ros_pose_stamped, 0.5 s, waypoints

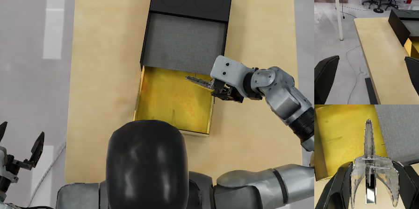R 257 -152 142, 24 52 -82, 91 -41 0, 44. L 153 285 187, 91 -33 -26, -32 -94 8, 82. Camera 29 0 1027, 20 -1 -98, -4 -100 0
right_pose: {position: {x: 0.2574, y: -0.1523, z: 0.1424}, orientation: {x: -0.802, y: -0.518, z: -0.252, w: 0.161}}
right_gripper: {position: 0.0445}
left_pose: {position: {x: 0.1534, y: 0.2848, z: 0.1875}, orientation: {x: 0.787, y: -0.106, z: 0.595, w: 0.128}}
left_gripper: {position: 0.0818}

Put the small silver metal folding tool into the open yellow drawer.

right_pose: {position: {x: 0.2492, y: -0.0823, z: 0.1199}, orientation: {x: -0.803, y: -0.516, z: -0.249, w: 0.166}}
right_gripper: {position: 0.0000}
